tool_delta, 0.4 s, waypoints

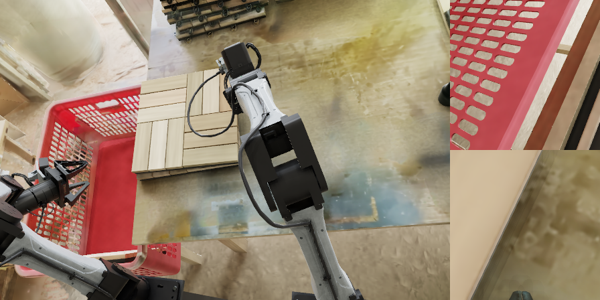R -165 806 540, -24 84 48, 90 0 44, 0. L -629 812 365, 49 60 63, 40 -80 45, 74. Camera 857, -24 88 42, 96 26 0

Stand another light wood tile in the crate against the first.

R500500500500500500500 L499577594457471524501
